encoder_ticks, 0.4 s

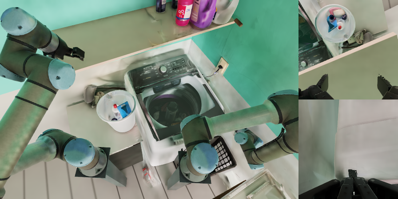R joints 10 -21 112 -150 -26 -125, 437 -607 -575, 84 40 -38, -43 90 0, 0. L joints 71 -127 113 -103 -82 -15, 369 331 65, 47 0 -88, 1 100 0, 88. Camera -175 -47 603, 53 3 -85, 5 -100 -1
2163,1812,3326,345,1747,628,0,2861,602,3332,875,1115,1875,88

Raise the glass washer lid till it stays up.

2149,1807,3308,515,1793,489,0,2861,602,3332,875,1115,1875,88
